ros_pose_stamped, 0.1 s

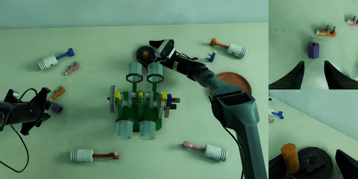R 592 -36 26, 56 80 -24, 82 -57 0, 86. L 335 305 63, 40 -29 -87, 70 -51 50, 39. Camera 18 12 855, 44 0 -90, -2 -100 -1
right_pose: {position: {x: 0.5916, y: -0.0355, z: 0.0256}, orientation: {x: -0.696, y: -0.364, z: -0.549, w: 0.284}}
right_gripper: {position: 0.0856}
left_pose: {position: {x: 0.3347, y: 0.3046, z: 0.0634}, orientation: {x: 0.860, y: 0.440, z: 0.117, w: 0.229}}
left_gripper: {position: 0.0394}

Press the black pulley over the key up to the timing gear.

right_pose: {position: {x: 0.5918, y: -0.0316, z: 0.0170}, orientation: {x: -0.698, y: -0.369, z: -0.543, w: 0.286}}
right_gripper: {position: 0.0865}
left_pose: {position: {x: 0.3348, y: 0.3047, z: 0.0633}, orientation: {x: 0.860, y: 0.440, z: 0.117, w: 0.228}}
left_gripper: {position: 0.0387}
